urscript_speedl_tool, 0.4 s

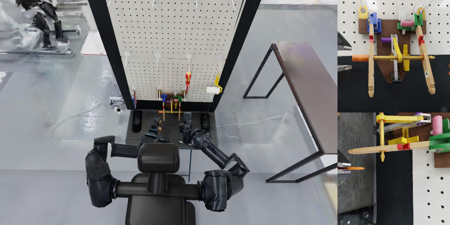R 118 1130 669, 1 60 80, 100 2 -3, 4. L -73 1111 690, 23 0 97, -2 100 1, 23. Camera 1369, 0 83 55, 100 -1 0

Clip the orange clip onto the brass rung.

speedl(in_tool([0.038, -0.041, 0.000, 0.05, 0.00, -0.05]), a=5) # right
rq_move(255) # right
speedl(in_tool([0.000, 0.000, 0.000, 0.00, 0.00, 0.00]), a=5) # left
rq_move(202) # left
